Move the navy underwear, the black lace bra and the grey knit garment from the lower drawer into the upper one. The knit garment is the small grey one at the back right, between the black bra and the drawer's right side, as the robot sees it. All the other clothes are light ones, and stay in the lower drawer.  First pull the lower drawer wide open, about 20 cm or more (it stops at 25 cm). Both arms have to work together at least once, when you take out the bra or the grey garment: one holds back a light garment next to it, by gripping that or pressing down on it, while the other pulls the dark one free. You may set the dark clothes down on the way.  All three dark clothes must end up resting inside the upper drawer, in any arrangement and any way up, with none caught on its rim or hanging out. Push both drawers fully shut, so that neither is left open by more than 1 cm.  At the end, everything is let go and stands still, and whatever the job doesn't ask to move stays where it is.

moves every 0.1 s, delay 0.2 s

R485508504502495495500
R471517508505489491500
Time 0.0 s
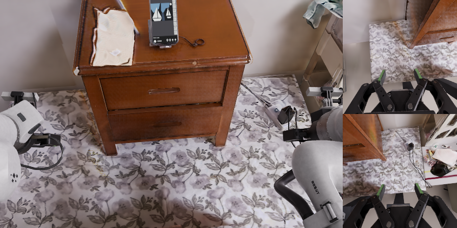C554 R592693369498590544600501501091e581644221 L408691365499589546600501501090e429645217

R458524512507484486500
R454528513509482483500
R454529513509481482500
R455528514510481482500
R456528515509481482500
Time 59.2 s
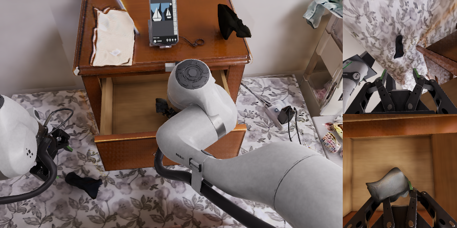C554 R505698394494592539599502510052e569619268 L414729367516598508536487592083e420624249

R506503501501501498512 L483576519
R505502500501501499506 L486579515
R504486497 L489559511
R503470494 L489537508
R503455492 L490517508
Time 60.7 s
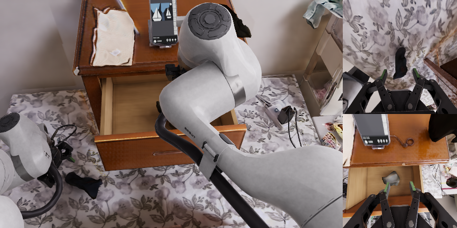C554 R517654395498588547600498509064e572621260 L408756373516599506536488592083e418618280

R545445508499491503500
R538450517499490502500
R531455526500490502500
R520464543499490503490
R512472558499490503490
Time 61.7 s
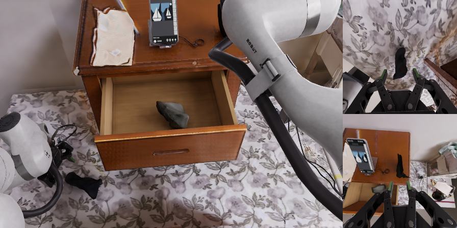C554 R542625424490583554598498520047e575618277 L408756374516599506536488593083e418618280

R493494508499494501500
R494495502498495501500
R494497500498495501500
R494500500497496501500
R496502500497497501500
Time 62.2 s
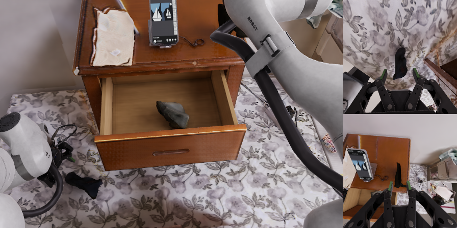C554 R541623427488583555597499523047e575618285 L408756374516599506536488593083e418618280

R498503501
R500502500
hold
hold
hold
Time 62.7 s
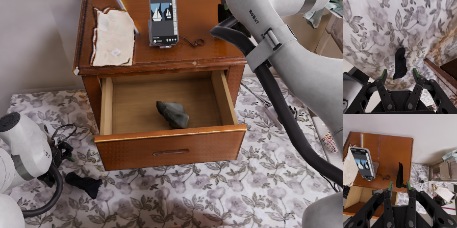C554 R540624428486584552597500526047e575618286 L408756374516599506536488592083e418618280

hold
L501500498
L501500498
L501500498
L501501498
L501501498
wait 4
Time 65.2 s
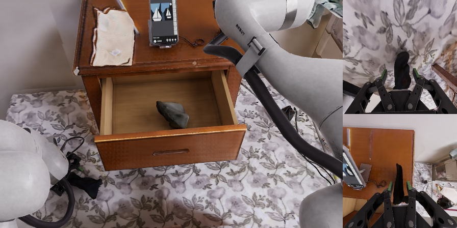C554 R539642436488585551598502521047e575618290 L411776374519598507537487592083e422622302

R497498508503501499460 L498512511500501503460
R497498508503501499460 L498508510501501502460
R498499508503501499460 L498507509501501502460
R498500506502501499466 L498506508500501502460
R500501505501501499476 L498506507500501502460
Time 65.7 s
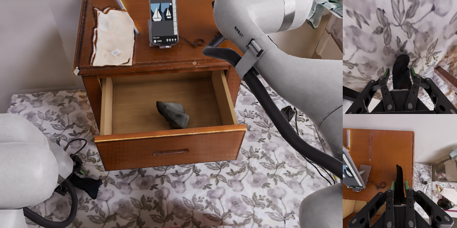C554 R539641437488584553598501520025e575618290 L412779375518598506538487592061e423623308

R501501503500501500480 L499505505500500502460
R501501502500500500482 L499504503500500501460
R501501502500500500482 L500503501500500501460
R501501501499500500484 L500501500500500500460
R500501501499500500484
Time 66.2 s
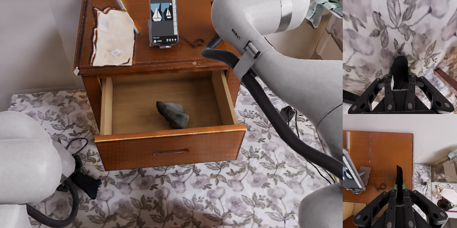C554 R539641438489584554598500519016e575619290 L411781377516598506539488591048e424624310

R500501501499500500484
hold
hold
hold
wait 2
R500501498
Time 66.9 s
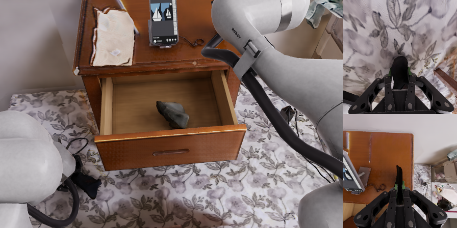C554 R539641438489584554598500519015e575619291 L411781377516598506539488591048e424624310

R500501498
R500501498
R500501498
R500501497
R500501497
R500501497
R500501498
R500501498
R500501498
R500501498
R500501498
hold
R500490496 L500485499
R500480494 L500471499
R497478484 L500451499499499500490
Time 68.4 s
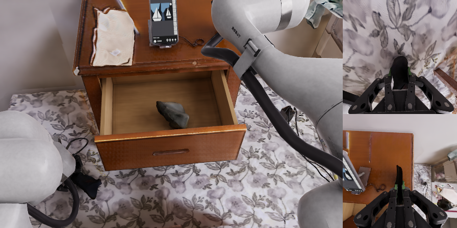C554 R539641438489584553598500519015e574619291 L411781377516598506539488591048e423624308

R494476477 L503435497499497500490
R491478467503500501490 L506421494500495500490
R490481458504501501490 L507415491500493500490
R490486452504501501490 L505412488500493501490
R490490448504501501490 L502412486500493502490
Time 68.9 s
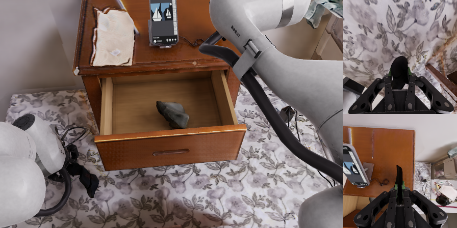C554 R535637429490586550598499520015e574618285 L411759380514599505538490592048e420620289

R490493447504501502490 L501413487500493503490
R491494447504501502490 L500414490499492504490
R491494447504501503490 L498415492499492505490
R491494447503501503490 L496417493498492506490
R490495449503501503490 L495418494498492506490
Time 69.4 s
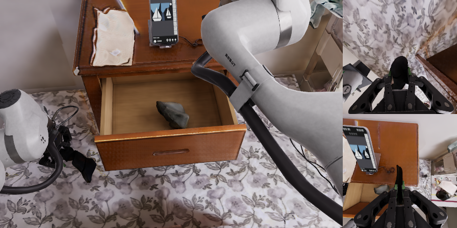C554 R531637413492586551598498519015e574619272 L412732378512599507533489594048e418619266

R490496451503501504490 L493418494498492506490
R490504460504501504490 L492418495498492506490
R491512468504501504490 L492419495497492507490
R492523479504501504490 L491419495497492507490
R491531489504500504490 L491419496497492507490
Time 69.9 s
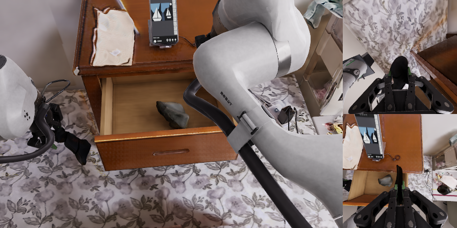C554 R527640397493586550598497518015e575621259 L413702378509599508528489596048e420622254

R491535497505500505490 L491419497497491507490
R491537501506500505490 L490419497497491507490
R492536502506500505490 L496426499497491507490
R493535501506500505490 L502432501496491507490
R494533500506500505490 L517449505496490507490
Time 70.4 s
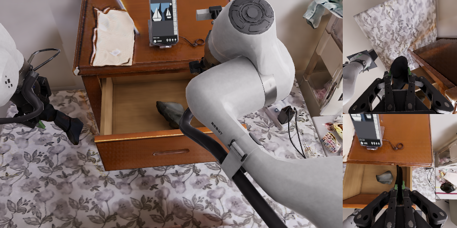C554 R524656394495587549598497517015e575623254 L414673377504599509523490597048e422622252

R495531500506500505490 L530463508496490508490e512493525
R496530500507500506490 L546480511496490507490
R496530500507500506490 L557490511496490507490
R497530500507499506490 L564496512496490506490
R497531500506499505490 L566497511496490505490
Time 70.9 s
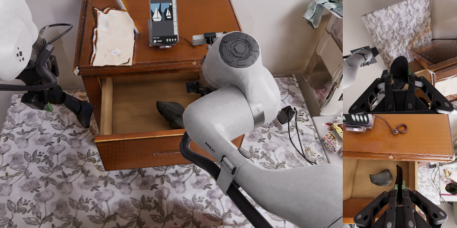C554 R524674394495587549599497517015e575623252 L429660378497600508517492598048e425621256

R496526501506500505490 L567497512497490504490
R496521501506500505490 L568496512497490504490
R495513502506500505490 L568496512498490504490
R494509504506500505490 L569495513498490504490
R494506505506500506490 L561504512498491504490
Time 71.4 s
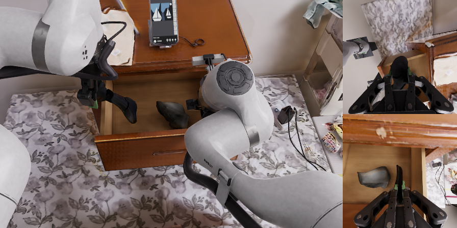C554 R524689393495587549599496517015e574623252 L459662381492599507510494599048e429619265

R494505506506500506490 L551513512498491504490
R494500506506500505490 L531532510498493503490
R493495506506499505490 L515548510499494503490
R493494505505499505490 L503561510501495503490
R494494505505500505490 L496571507501495503490
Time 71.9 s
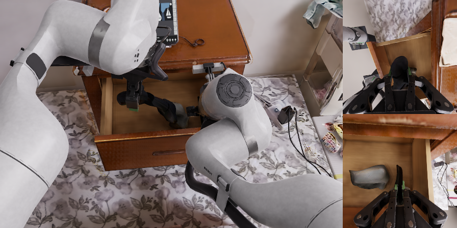C554 R524693393494586550599497517015e574623252 L477669382490599503506498600048e432618272

R494494505504500505490 L494572503502495503490
R494494505504500505490 L493570501503496503490
R495494504504500504490 L494554500503496503490
R496494503503499503490 L494539500503497502490
R497494501 L495527501503497502490
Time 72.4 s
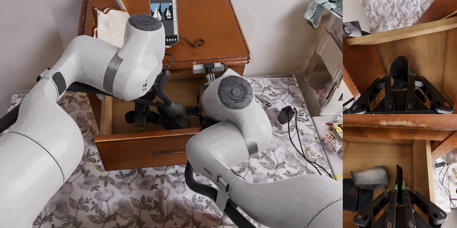C554 R524693394492585552599499516015e574623252 L477696383490599501505499600048e432618275

R498495500 L496521502504497502490
R500495500 L496514502503497502490
R502496500 L497508502503497502490
R502496500 L497503502503497502490
R502497500 L498500503503497502490
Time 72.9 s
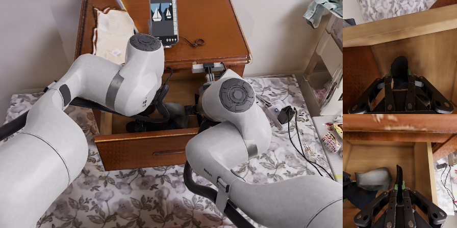C554 R522692394490584554599501517015e575623252 L477704383490599501505499600048e432618275

R501498500 L498500503503497502490
L497500503503497502490
L497500502503498503490
L496500501502498502490
L497499501
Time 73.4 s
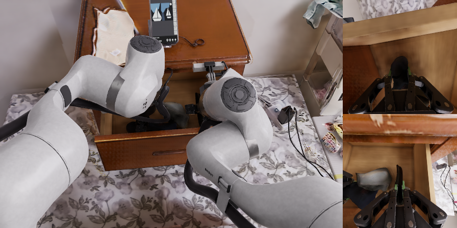C554 R523691394490584554599501517015e575624251 L477704384489599503503497600048e432618275

L497499500
L498499500
L498499500
L498499500
hold
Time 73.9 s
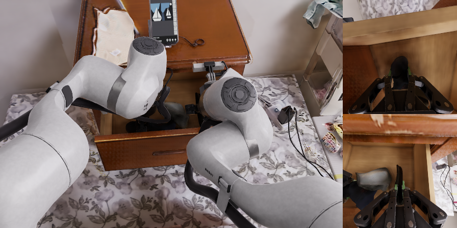C554 R523691394490584554598500517015e575623251 L476704384488599504502497600047e432618274

hold
hold
hold
hold
hold
R500500500500500500525 L500500500500501500518
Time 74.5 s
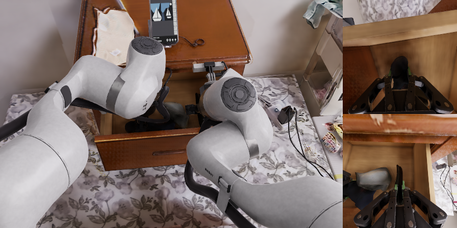C554 R523692394490584554599500517015e575623251 L476704384488599504501496600047e432618274

R500500500500500500525 L500500500500501500518
R500500500500500500525 L500500500500501500518
R500500500500500500516 L500500500500501500512
R500500500500500500507
hold
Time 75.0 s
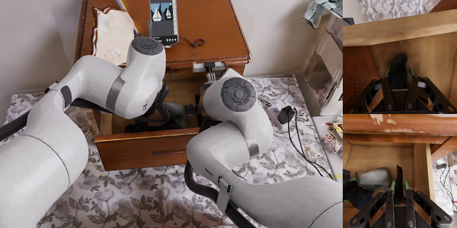C554 R523692394490584554598500517040e575623251 L476704384488599504502496600065e432618274

hold
hold
hold
hold
hold
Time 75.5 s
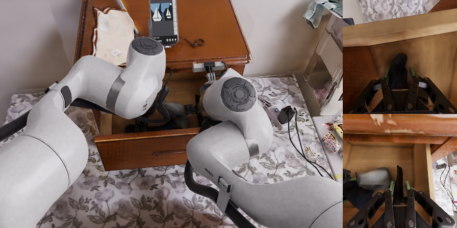C554 R523692394490584554599500517040e575624251 L476704384488599504502496600065e432618274

hold
R500487499 L500486500
R500474498 L500473500
R500460496 L500459500
R500452495 L501450498
R501444494 L501441496
R502440494 L502436494497499500500
R512442493 L503430492497499500500
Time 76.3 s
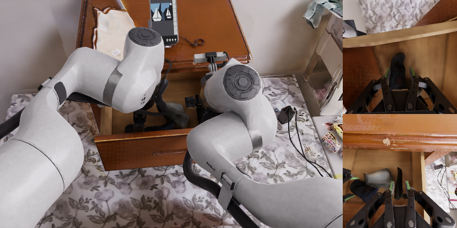C554 R523679393490584553599500517040e576625249 L476692384488599507503493600065e432618271

R522446494 L503428492496500500500
R538455493 L505440482499499499500
R549462493 L507455473502499498500
R556467492 L509481456507497497510
R558469491 L512500440510496496510
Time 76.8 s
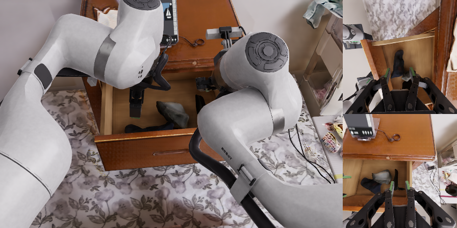C554 R533659390490584554599500517040e579627244 L476669381488599510502491600065e430620265

R540479493 L511515429514494495514
R521489496 L510524425517493494506
R506497499 L508528425519492494511
R499502501 L506530426520492494506
R499503502 L511534442519493495508e486562415
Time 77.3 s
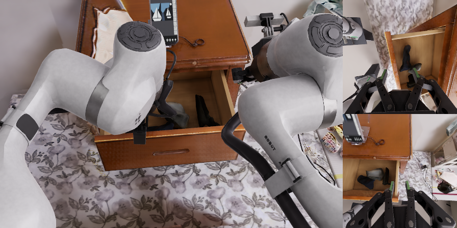C554 R548650387489584554598501517040e582629240 L481670359493597524499476597082e426627243

R499502503 L515538457517494496500e491556433
R499502503 L522544480514495497500
R499502503 L528549497512495499500
R500502503 L534552507510496499500
R501501503 L538552510508497500500
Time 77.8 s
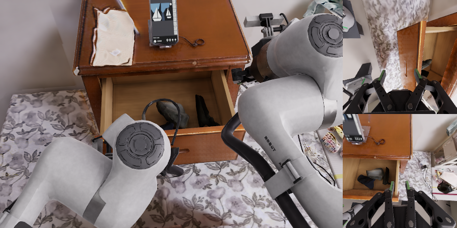C554 R547651387489584553598501518040e582629240 L488684344496589545494455589090e420643219

R502500503 L529538507505497499500
R502499502 L519523505502497499500
R502499502 L511510504499497499500
R502498502 L508504503499497498500
R502498502 L508503502498497499500
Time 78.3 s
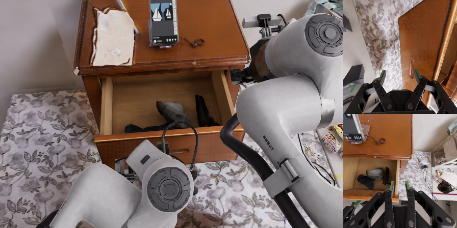C554 R547651387490584553598501518040e582629240 L494694345495586551494449586090e423645218

R501498502 L508503501498497499500
R500498501 L508503501498498499500
L507501501
L506499501
L504499500
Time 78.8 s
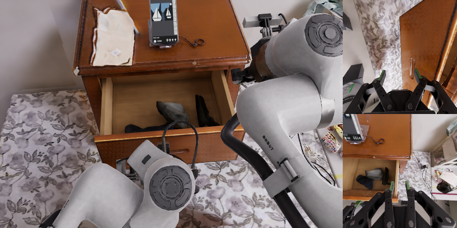C554 R547651387490584553598500518040e581629240 L495696346495586550492450586090e424644218

L502499499
hold
hold
L498500499
L498500499
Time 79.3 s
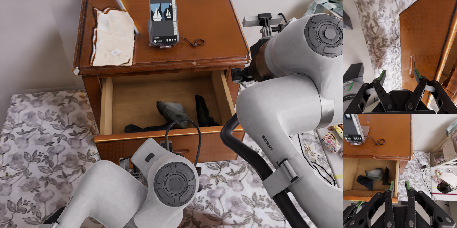C554 R547651388490584554599500517040e581629240 L497695346495587550492450586090e425643219

L498500499
L498500499
L498500499
L498500499
L498500499
L498500503502500501500
L497501508503500501500
L496501513504500501500
L496501517506500501500
L496502521507500501500
L495503522507500502500
L494504532508500502500
L493504543510501503500
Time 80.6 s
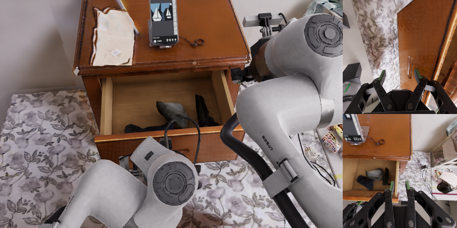C554 R547651388490584554599500517040e581629240 L496695350495585553490447584090e428643219

L494504539509501503500
L493503546509501502500
L492503550508501502500
L492503551508501502500
L491503555509501503500
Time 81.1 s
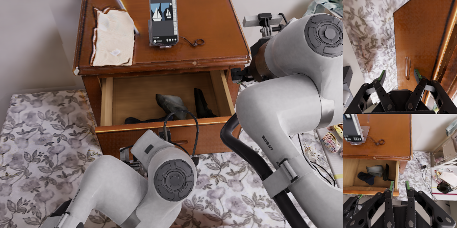C554 R547651388490584554599500517040e581629240 L495696363494579561490439579090e435641223

L491503557509502503500
L492503554508502503500
L492502555508502503500e534486534
L493502556508502503500e535487537
L495501553508502503500
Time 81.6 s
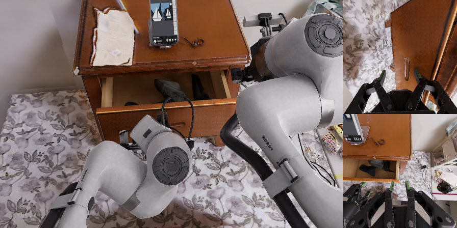C554 R547651388490584554599500517040e581629240 L493697378493573568491432573090e444637230

L495501555508502503500
L495500554507502502500
L496500551507502501500
L498499539505501501500
L499499534503501500500
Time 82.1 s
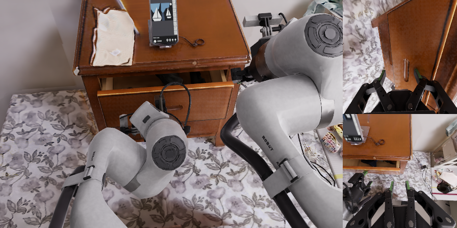C554 R547651388490584554599500517040e581629240 L490698395492566574493425566090e455634240

L501498530
L502497528
L502497523
L502497521
L503497519
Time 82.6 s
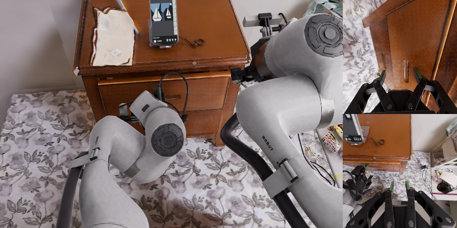C554 R547651388490584554599500517040e581629240 L489698404491565575493424565090e460632249

L503497517
L503496517
L503496517
L503495517
L503494517
